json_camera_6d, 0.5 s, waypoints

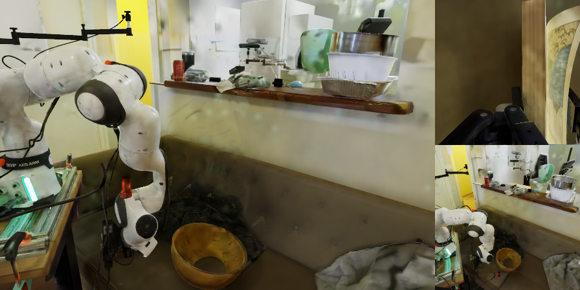R -381 386 1115, -48 41 78, -18 -91 37, 37. Camera 780, 0 -95 -31
{"arm": {"position": [-0.381, 0.386, 1.115], "rotation": [-0.858, -0.038, -0.512, -0.179, -0.913, 0.367], "gripper": 0.037}}

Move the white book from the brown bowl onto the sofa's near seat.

{"arm": {"position": [-0.378, 0.412, 1.103], "rotation": [-0.856, -0.034, -0.516, -0.174, -0.921, 0.349], "gripper": 0.060}}
